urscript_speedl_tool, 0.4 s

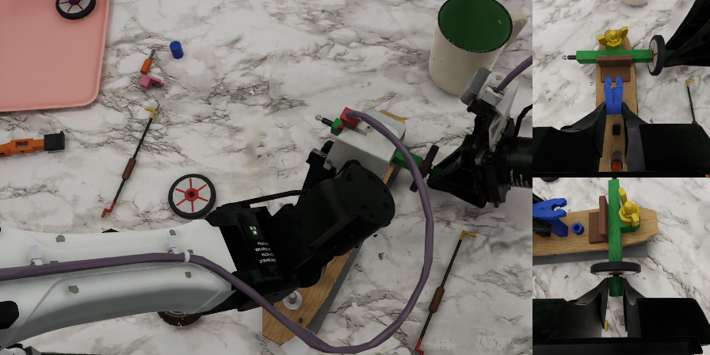R 194 631 287, -77 51 38, 51 14 85, 18. L 73 599 256, 43 50 75, 87 1 -50, 19. Camera 697, -5 91 41, 100 5 0

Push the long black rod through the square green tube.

speedl(in_tool([0.000, -0.001, -0.001, 0.00, 0.00, 0.00]), a=5) # right
rq_move(241) # right
speedl(in_tool([0.000, -0.001, 0.000, 0.00, 0.00, 0.01]), a=5) # left
rq_move(241) # left
